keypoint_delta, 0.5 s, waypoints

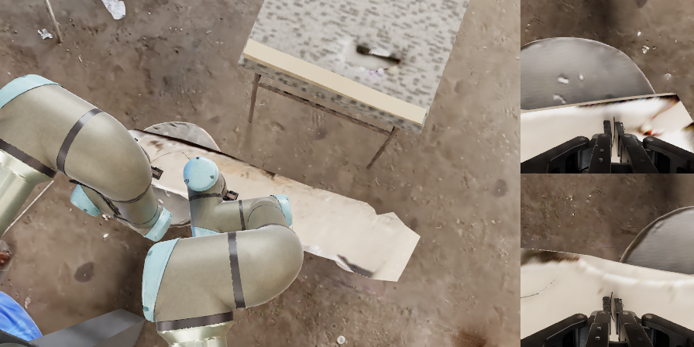R -116 1519 178, 4 100 -2, -93 4 36, 7. L -314 1525 244, 1 100 -1, -90 1 43, 7. Camera 1922, 0 99 15, 100 0 0

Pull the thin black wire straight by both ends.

R500500500505500498496501501 L500501500504499498496499502
